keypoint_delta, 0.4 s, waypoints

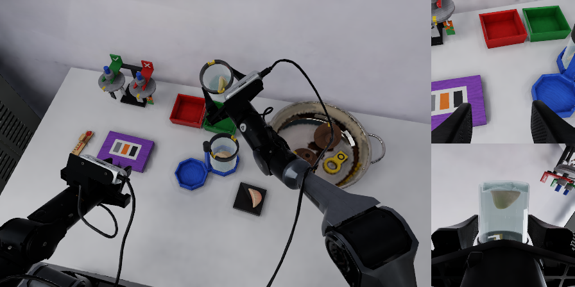R 9 580 482, -48 4 88, -81 35 -46, 72. L -205 597 266, 34 55 76, 91 1 -41, 39. Camera 796, 0 88 48, 100 0 0

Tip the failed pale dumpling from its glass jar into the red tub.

R491533578420536461521543490 L501498500502503498494502502
